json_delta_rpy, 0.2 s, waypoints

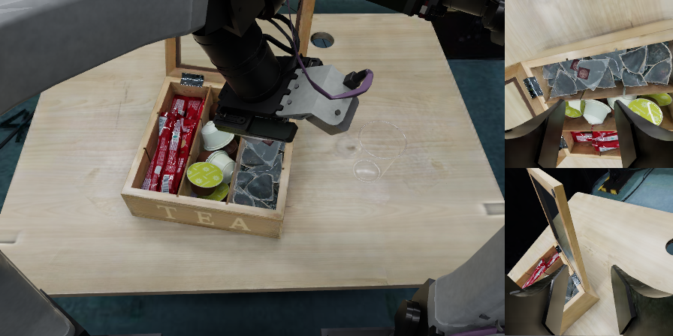R 442 -197 226, 64 76 -11, 62 -60 -51, 47. L 283 -35 145, 3 -42 -91, -87 43 -23, 53. Camera -44 -5 557, 52 -3 -85, -3 -100 1

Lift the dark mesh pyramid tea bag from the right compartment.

{"right": {"position": {"x": -68.0, "y": -23.2, "z": -0.1}, "rotation": {"roll": -10.8, "pitch": 12.8, "yaw": -11.3}, "grip": 0.56}, "left": {"position": {"x": 1.9, "y": -26.5, "z": -21.5}, "rotation": {"roll": 0.8, "pitch": 0.5, "yaw": -7.1}, "grip": 0.62}}
